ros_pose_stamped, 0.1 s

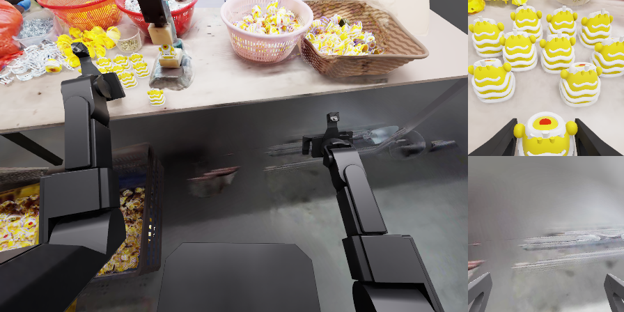R 602 -271 -82, 83 -8 -56, 1 -99 16, 99. L 685 405 47, 77 25 -58, 32 -95 1, 48. Base. Camera 218 26 442, 50 0 -86, 1 -100 1
right_pose: {position: {x: 0.6019, y: -0.2705, z: -0.0823}, orientation: {x: 0.881, y: 0.042, z: 0.466, w: 0.068}}
right_gripper: {position: 0.0993}
left_pose: {position: {x: 0.6852, y: 0.4045, z: 0.0473}, orientation: {x: -0.876, y: -0.146, z: -0.453, w: 0.069}}
left_gripper: {position: 0.0479}
base: {forward: 0.0000, left: 0.0000, turn_left: 0.000}

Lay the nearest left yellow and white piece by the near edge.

left_pose: {position: {x: 0.6680, y: 0.4250, z: 0.0446}, orientation: {x: -0.880, y: -0.121, z: -0.455, w: 0.060}}
left_gripper: {position: 0.0242}
